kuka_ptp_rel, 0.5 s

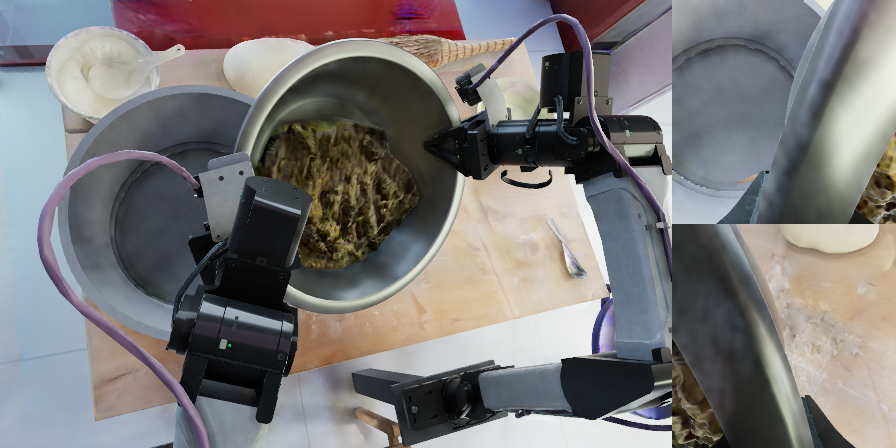R joints -5 97 99 -69 -32 -19, 384 -172 279, 38 50 -78, 43 -84 -33, 18. L joints -25 76 83 -62 -6 -31, 306 111 293, 56 -14 -82, 8 -97 22, 18. Camera 177 174 860, 18 -29 -94, -20 -95 25

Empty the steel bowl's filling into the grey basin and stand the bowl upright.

R: PTP_REL {A1 3.50, A2 0.96, A3 4.11, A4 8.45, A5 -0.47, A6 2.63}
R: GRIP(0.0)
L: PTP_REL {A1 2.98, A2 -2.86, A3 -1.83, A4 8.22, A5 -2.33, A6 4.20}
L: GRIP(0.0)
